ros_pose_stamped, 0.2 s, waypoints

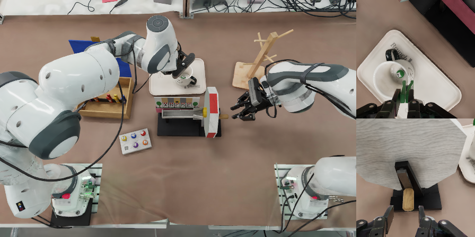R 298 -216 135, -12 67 -73, 98 -2 -18, 40. L 499 55 173, 13 -14 -98, -71 67 -19, 14. Camera -43 27 1046, 32 1 -95, 0 -100 -1
right_pose: {position: {x: 0.2979, y: -0.2160, z: 0.1349}, orientation: {x: -0.685, y: -0.629, z: -0.198, w: 0.311}}
right_gripper: {position: 0.0404}
left_pose: {position: {x: 0.4992, y: 0.0548, z: 0.1734}, orientation: {x: -0.393, y: 0.914, z: -0.092, w: 0.031}}
left_gripper: {position: 0.0135}

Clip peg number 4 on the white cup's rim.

right_pose: {position: {x: 0.2979, y: -0.2160, z: 0.1348}, orientation: {x: -0.685, y: -0.629, z: -0.198, w: 0.311}}
right_gripper: {position: 0.0401}
left_pose: {position: {x: 0.5021, y: 0.0539, z: 0.1732}, orientation: {x: -0.391, y: 0.915, z: -0.095, w: 0.033}}
left_gripper: {position: 0.0000}
